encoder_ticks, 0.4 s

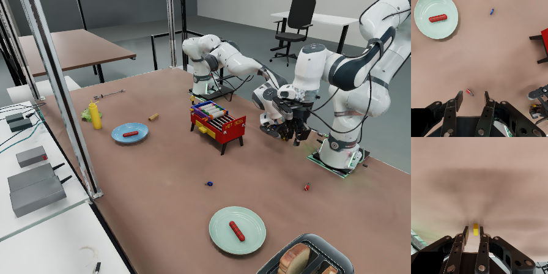R joints 68 73 24 -45 7 111 75, 38 255 21, -51 2 -86, -2 -100 -2, 24. L joints -14 -36 5 -159 3 123 13, 331 469 241, 0 0 -100, -41 -91 0, 45. Camera 1126 908 806, -53 -65 -55, -78 63 0
2819,2883,2316,1541,2123,3312,2897,24,1887,1637,2102,245,2078,3442,2198,45

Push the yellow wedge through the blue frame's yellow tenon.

2820,2880,2312,1539,2122,3308,2900,0,1887,1637,2102,245,2078,3442,2198,45
